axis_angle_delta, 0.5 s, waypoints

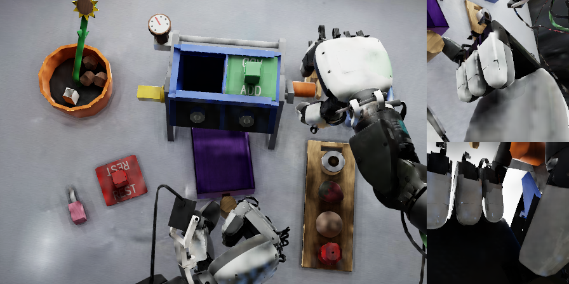R 553 -79 79, 11 76 -64, -98 -1 -18, 38, tips 44 105 69, 46 42 75, 27 74 5, 40 74 -9, 51 73 -27. L 368 17 58, 45 9 -89, 20 -98 0, 21, tips 36 -96 68, 35 -48 70, 12 -75 5, 24 -76 -10, 38 -78 -26. Camera 229 24 890, 27 3 -96, 11 -99 0

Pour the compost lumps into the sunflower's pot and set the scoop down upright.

right position: 0.0 0.0 0.0; rotation: 0.96 -0.05 0.27 0.3; gripper: 4.4; thumb: 0.0 -0.2 0.0; index: 0.0 0.1 0.0
left position: 3.0 0.5 -1.6; rotation: 0.39 -0.91 0.14 2.5; gripper: 0.0; index: 0.0 0.0 0.0
